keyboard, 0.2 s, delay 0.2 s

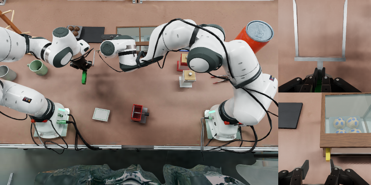R -169 943 651, -4 85 53, 100 1 4, 50. L -357 933 513, -1 100 2, 100 1 3, 12. Camera 1034, -1 93 36, 100 1 0

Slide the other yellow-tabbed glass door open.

R> d29 w1 k1 x1 L> x12
